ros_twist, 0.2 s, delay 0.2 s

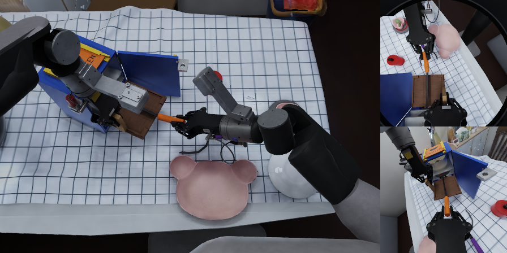R 414 97 145, 31 77 -56, 78 -55 -31, 17. L 418 249 152, -12 -23 -96, -89 45 0, 12. Camera 116 73 856, 37 -1 -93, -1 -100 0

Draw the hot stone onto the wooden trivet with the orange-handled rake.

right_twist: {linear: {x: 0.057, y: 0.113, z: 0.003}, angular: {x: -0.03, y: -0.10, z: 0.05}}
right_gripper: {position: 0.000}
left_twist: {linear: {x: 0.003, y: 0.013, z: 0.003}, angular: {x: 0.00, y: 0.00, z: 0.00}}
left_gripper: {position: 0.000}
